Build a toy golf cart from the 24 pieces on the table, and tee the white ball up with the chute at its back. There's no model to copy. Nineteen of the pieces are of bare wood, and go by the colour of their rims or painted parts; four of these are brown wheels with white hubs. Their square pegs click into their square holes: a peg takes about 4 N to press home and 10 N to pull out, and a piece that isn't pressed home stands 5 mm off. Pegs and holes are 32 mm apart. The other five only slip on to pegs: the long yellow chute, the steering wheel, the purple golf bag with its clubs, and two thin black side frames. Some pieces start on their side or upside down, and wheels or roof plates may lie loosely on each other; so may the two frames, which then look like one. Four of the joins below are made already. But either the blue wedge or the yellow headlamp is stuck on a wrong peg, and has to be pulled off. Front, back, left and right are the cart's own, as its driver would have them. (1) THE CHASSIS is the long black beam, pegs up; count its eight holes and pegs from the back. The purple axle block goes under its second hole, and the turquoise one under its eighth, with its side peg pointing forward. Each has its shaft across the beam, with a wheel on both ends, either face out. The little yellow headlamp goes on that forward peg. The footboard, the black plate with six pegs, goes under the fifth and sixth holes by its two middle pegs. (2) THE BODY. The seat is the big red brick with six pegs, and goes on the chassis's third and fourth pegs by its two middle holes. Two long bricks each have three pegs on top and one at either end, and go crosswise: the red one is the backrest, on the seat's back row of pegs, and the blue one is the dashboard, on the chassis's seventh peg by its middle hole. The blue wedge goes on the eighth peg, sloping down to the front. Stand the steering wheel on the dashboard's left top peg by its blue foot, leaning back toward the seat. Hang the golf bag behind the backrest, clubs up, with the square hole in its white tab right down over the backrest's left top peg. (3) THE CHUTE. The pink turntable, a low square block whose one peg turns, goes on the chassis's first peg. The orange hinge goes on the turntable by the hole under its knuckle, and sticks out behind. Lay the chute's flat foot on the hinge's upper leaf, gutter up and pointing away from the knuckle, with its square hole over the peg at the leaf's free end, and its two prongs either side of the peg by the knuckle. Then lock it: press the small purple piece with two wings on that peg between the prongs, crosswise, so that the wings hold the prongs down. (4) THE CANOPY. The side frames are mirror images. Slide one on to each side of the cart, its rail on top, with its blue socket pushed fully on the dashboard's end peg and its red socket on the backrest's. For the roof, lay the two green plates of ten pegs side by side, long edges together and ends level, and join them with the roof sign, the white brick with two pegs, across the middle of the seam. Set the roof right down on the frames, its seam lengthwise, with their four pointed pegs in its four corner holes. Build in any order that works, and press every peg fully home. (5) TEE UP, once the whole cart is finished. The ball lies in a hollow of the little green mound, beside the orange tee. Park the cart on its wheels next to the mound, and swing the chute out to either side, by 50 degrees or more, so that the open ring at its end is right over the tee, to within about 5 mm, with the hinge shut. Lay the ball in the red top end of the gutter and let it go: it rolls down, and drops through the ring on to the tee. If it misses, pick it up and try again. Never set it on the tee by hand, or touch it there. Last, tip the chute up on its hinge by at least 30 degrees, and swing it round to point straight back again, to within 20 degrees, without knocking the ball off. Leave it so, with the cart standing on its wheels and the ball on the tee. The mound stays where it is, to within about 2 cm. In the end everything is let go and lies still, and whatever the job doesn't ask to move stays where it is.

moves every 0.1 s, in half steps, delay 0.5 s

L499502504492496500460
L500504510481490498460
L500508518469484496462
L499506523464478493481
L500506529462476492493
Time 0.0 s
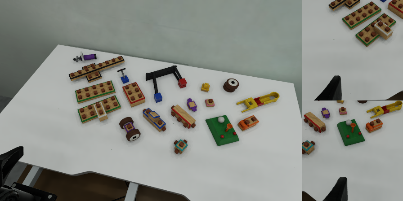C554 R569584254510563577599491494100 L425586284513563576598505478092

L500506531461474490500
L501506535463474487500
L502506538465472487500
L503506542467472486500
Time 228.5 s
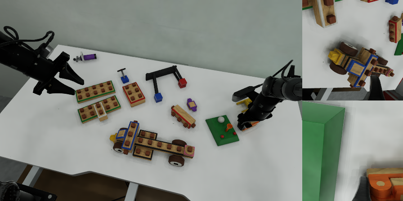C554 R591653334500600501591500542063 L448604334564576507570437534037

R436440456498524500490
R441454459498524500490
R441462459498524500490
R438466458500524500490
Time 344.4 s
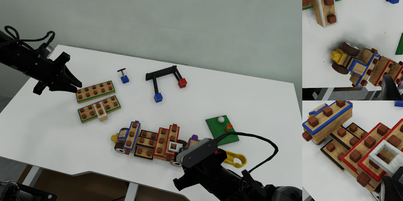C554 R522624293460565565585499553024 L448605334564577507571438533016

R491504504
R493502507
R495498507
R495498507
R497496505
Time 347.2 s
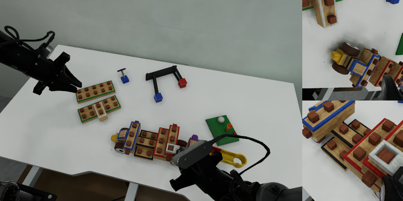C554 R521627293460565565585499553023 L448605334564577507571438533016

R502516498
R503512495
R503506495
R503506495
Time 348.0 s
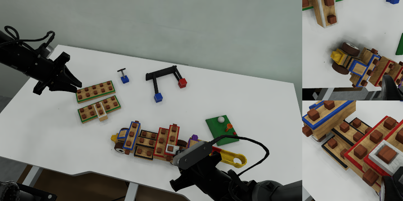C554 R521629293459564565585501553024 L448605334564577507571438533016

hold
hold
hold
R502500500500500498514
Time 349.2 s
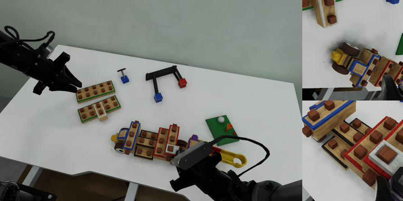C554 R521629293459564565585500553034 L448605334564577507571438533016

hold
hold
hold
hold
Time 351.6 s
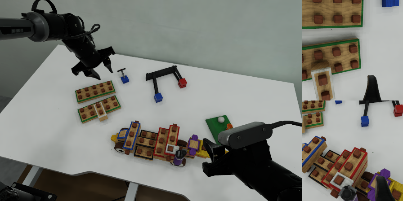C554 R539601295469563572594510531034 L461622365520596520588473540042

R537506511467508511500 L526548556507492525500
R535506511470508512500 L523546550507492525500
R533508510471506516500 L519556541506494521500
R533510510471504518500 L517562533506494517500
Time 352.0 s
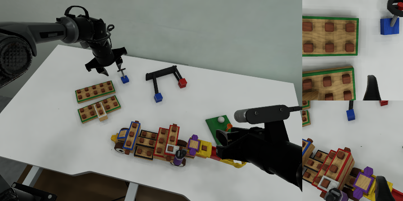C554 R547598298474572564596517521034 L466630377503596527589485543042

R528510509471504518500 L514564528505496513500
R531512510470502524500 L509538516504498509500
R535514511467502529500 L506512507501498506500
R524512507476500523500 L505492505
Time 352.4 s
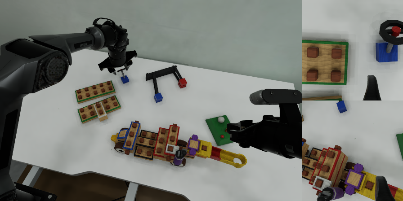C554 R553598301471579554596527512034 L469641385490595529589495545042

R519514504479500525500 L507486505
R517516505479500527500 L506488501
R518516507481500526500 L506492499
R513516503482498522500 L504494499
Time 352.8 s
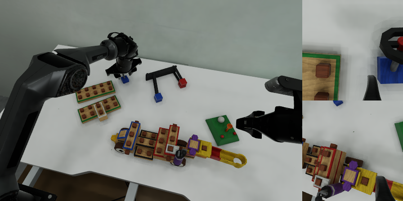C554 R559599303462582543592540505034 L470649387485594529588500547042

R509516502486498519500 L502494502
R506518501487498517500 L500494502
R506518501487498517500 L500494502
R506518501487500517500 L500496502
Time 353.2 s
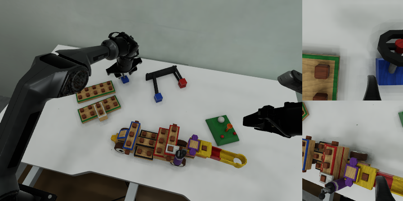C554 R562600305453581535587550500034 L470648388485594530588500547042

R506516499489500515500
R502512498492500510500
R500508498495498507500
R500506498497498505500
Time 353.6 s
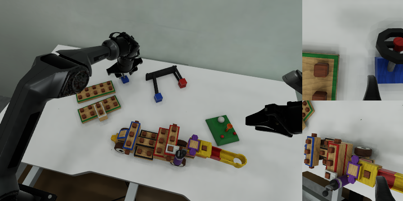C554 R564602305446579530582557497034 L470648387484594530588500547042

R500504498
R498504498
R497504496
R500504498
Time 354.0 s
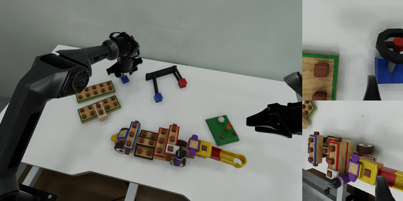C554 R565604305443577527579561495034 L470648388484594530588500547042

hold
hold
hold
hold
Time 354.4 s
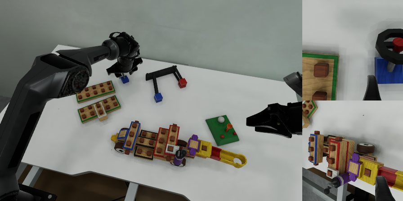C554 R565604305442577526579561495034 L470648388484594530588500547042

L497514505
L494524509
L492532512
L489540508
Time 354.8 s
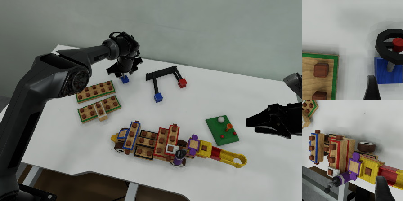C554 R565604305441577526578562494034 L471648388484594530588500547042

L491538506
L491534506
L491530508
L492530510
L492532510
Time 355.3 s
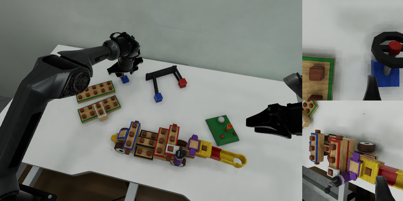C554 R565604305441577526578562494034 L471650389484594530588500547042

L491528508
L491522504
L493516504
L495514503
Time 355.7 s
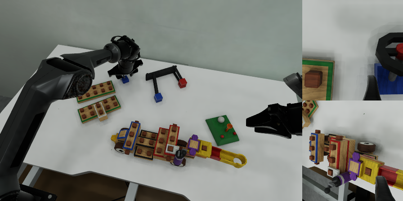C554 R565604305441577526578562494034 L470653390484594530588500547042

L494514501
L494514501
L494514501
L496510499
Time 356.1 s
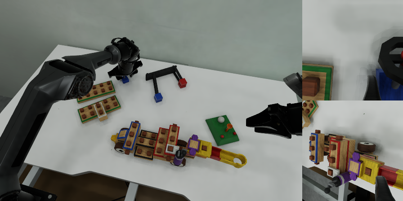C554 R565604305441577526578562494034 L470654390484594530588500548042

L498506498
hold
L500502498500500500460
L500502498500500500460
L500500498500500500473
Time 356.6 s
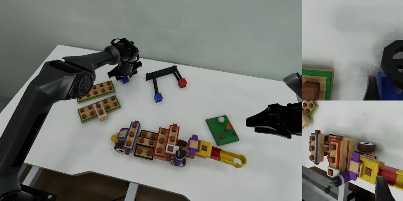C554 R565604305441577526578562494034 L469656390484594530588500547042

L500500498500500500473
L500500498500500500473
hold
hold
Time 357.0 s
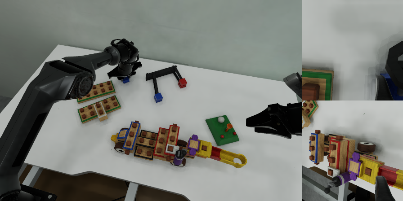C554 R565604305441577526578562494034 L469656390484594530588500547027

hold
hold
L500472498
L499442496
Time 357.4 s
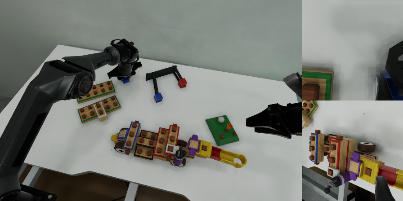C554 R565604305441577526578562494034 L469656390485594531589499546027

L504414479500514500490
L509396465502528500490
L515410452502540498490
L524430448503546495490
L530450445503548495490
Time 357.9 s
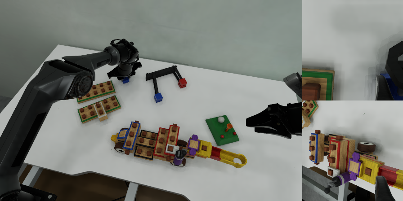C554 R565604305441577526578562494034 L469652389484594530589501546027

L531458443503548495490
L532462445503548495490
L530464445503548495490
L530466445503548495490
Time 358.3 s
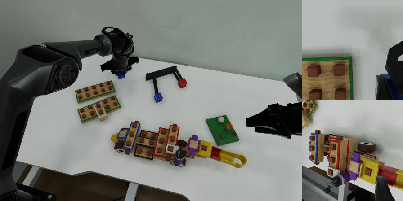C554 R565604305441577526578562494034 L467640383488594532596502530027

L530468445503548495490
L529472443503548495490
L529472443505548495490
L529474443505548495490
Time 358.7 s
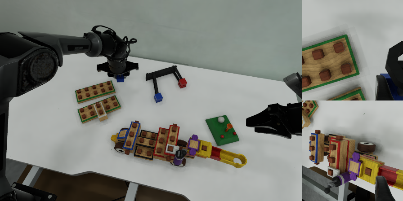C554 R565604305441577526578562494034 L470635372497594533600502503027

L528476445503548495490
L528476445503548495490
L527478443503548495490
L527478443503548493490
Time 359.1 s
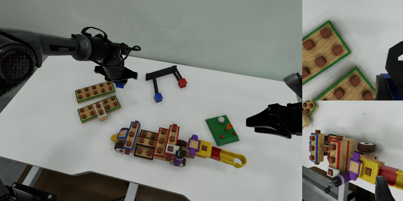C554 R565604305441577526578562494034 L472632362506595532597502475027

L529480443503548493490
L527480443505548495490
L527480443505548495490
L527482443503546495490
